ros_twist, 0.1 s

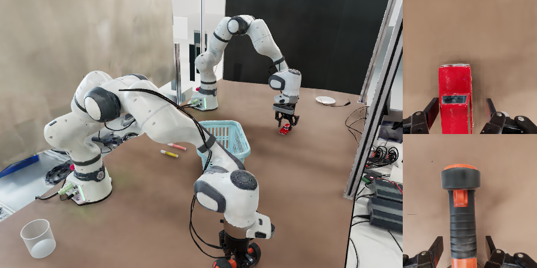R 698 -588 53, 0 1 -100, 91 -42 0, 63. L 582 438 27, 0 -1 -100, -99 17 0, 67. Camera 882 -1126 857, -43 75 -50, 87 49 0

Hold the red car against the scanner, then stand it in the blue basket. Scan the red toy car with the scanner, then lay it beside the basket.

right_twist: {linear: {x: 0.000, y: 0.004, z: 0.006}, angular: {x: 0.00, y: 0.00, z: 0.00}}
right_gripper: {position: 0.021}
left_twist: {linear: {x: 0.000, y: 0.000, z: 0.000}, angular: {x: 0.00, y: 0.00, z: 0.00}}
left_gripper: {position: 0.026}
